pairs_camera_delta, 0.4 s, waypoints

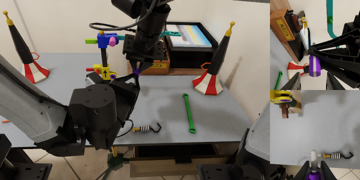R 5 -63 479, -21 56 80, 98 16 14, 14. L -8 -22 445, 32 -62 72, 22 -69 -69, 32. Camera 465, 3 -75 -66

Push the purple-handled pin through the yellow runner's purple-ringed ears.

R: position x=+0 y=-1 z=+0 rotation rx=+0.1 ry=+0.0 rz=+0.1 grip=-14 | L: position x=+10 y=-14 z=+17 rotation rx=-0.2 ry=+1.1 rz=+0.0 grip=+1
